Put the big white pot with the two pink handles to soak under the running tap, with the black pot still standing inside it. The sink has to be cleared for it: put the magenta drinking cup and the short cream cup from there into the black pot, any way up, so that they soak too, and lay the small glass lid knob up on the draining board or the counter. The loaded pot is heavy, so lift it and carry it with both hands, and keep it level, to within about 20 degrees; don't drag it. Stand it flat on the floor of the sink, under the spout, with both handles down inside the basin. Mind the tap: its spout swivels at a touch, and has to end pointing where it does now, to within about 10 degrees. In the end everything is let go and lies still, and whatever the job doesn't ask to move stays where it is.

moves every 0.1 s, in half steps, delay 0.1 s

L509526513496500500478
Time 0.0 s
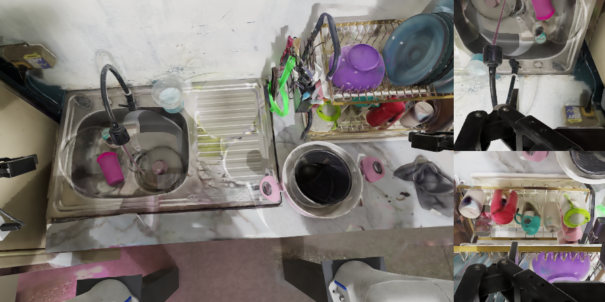C573 R612641306497588547400500493088e605596157 L391640290497588547400501493088e416595143

L518550527492502499478
L539598541486502497481
L558634552482504495491
L576662553480504493500
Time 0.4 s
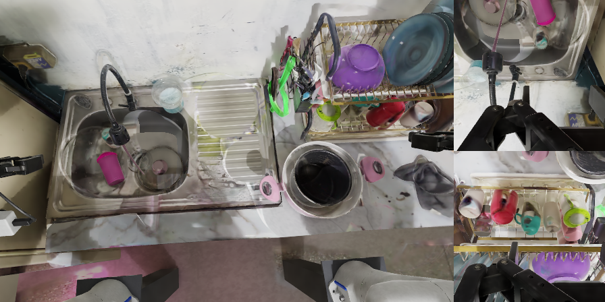C573 R612641306497588547400500493088e605596157 L393648293497590544400500494066e415591147

L583674548480504493500
L587678540481502493500
L588680532481502493500
L590680524486502495500
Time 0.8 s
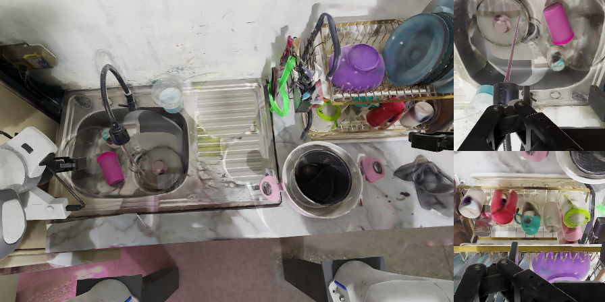C573 R612641306497588547400500493088e605596157 L403674298500594535400501497066e411579163

L590680520488502495500
L590682520492502497500
L588686522494502498500
L582688532
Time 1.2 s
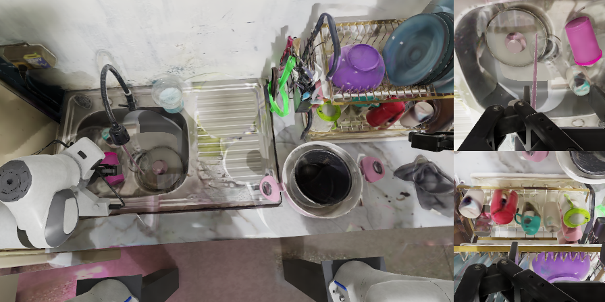C573 R612641306497588547400500493088e605596157 L415700300502595530400502500066e411571190

L579692545496502500500
L573694565
L568698582498502502500
L556692592500502504500
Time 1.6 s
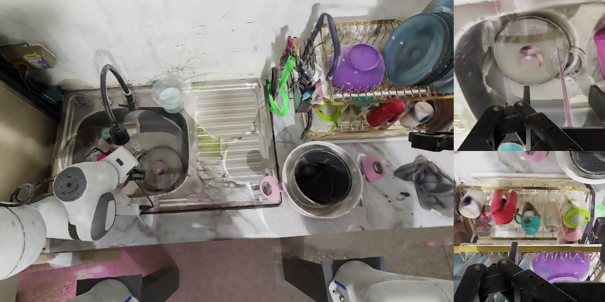C573 R612641306497588547400500493088e605596157 L426725304503596529400502503066e416573227

L549684595
L533650576
L518614557
L509568540
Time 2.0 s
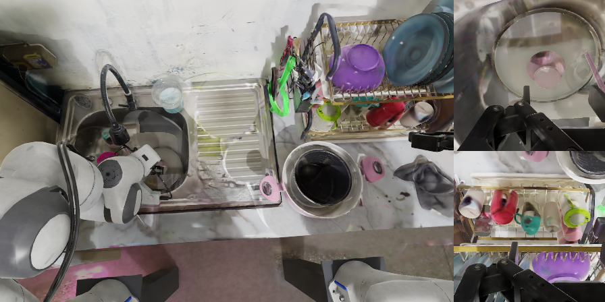C573 R612641306497588547400500493088e605596157 L432749313502596528400500506066e424590256

L506530526
L503506520
L503494516
L503492512
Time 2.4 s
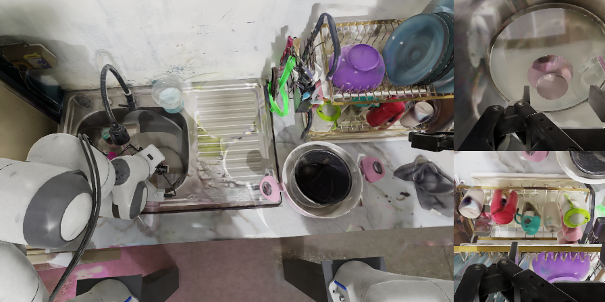C573 R612641306497588547400500493088e605596157 L433756316502596528400500506066e425598264

L503492510
L502494506
L502494504
L502496500
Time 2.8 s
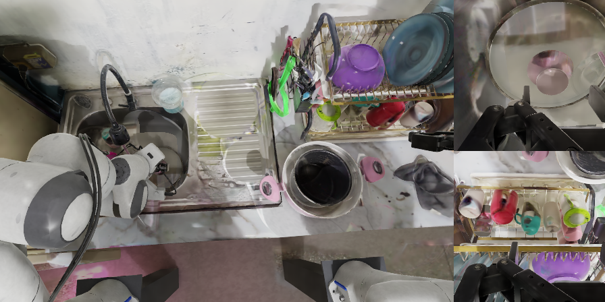C573 R612641306497588547400500493088e605596157 L433756317501596529400500504066e426598263

hold
hold
hold
hold
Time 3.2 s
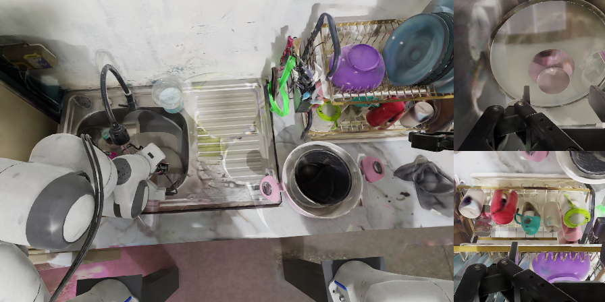C573 R612641306497588547400500493088e605596157 L433756318501595530400500504066e427598264

L502512506500502502500
L505526512
L505542518
L505558520
L501564516
L499566512
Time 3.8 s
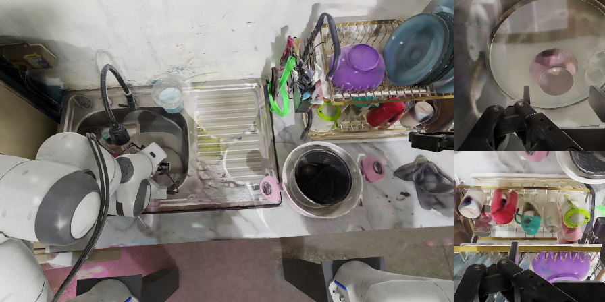C573 R612641306497588547400500493088e605596157 L434758319501596530400500504066e428601265

L499552508
L501536508
L501524508
L500514506
